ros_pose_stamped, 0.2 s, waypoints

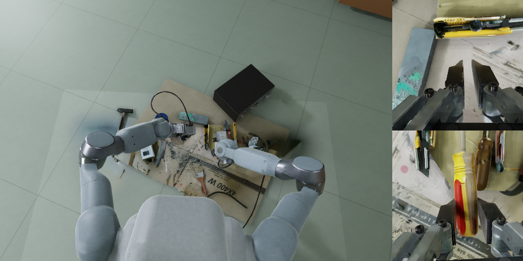R 449 -136 72, 22 4 -98, 17 -99 0, 23. L 555 -2 80, 26 -53 -81, -96 -10 -25, 10. Camera 55 -20 1461, 35 1 -94, 5 -100 1
right_pose: {position: {x: 0.4486, y: -0.1356, z: 0.0719}, orientation: {x: -0.990, y: -0.084, z: -0.111, w: 0.010}}
right_gripper: {position: 0.0231}
left_pose: {position: {x: 0.5547, y: -0.0020, z: 0.0800}, orientation: {x: 0.681, y: -0.664, z: 0.291, w: 0.103}}
left_gripper: {position: 0.0097}

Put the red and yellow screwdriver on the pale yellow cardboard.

right_pose: {position: {x: 0.4643, y: -0.1285, z: 0.0718}, orientation: {x: -0.991, y: -0.067, z: -0.115, w: 0.007}}
right_gripper: {position: 0.0000}
left_pose: {position: {x: 0.5570, y: 0.0039, z: 0.0802}, orientation: {x: 0.665, y: -0.682, z: 0.289, w: 0.097}}
left_gripper: {position: 0.0085}
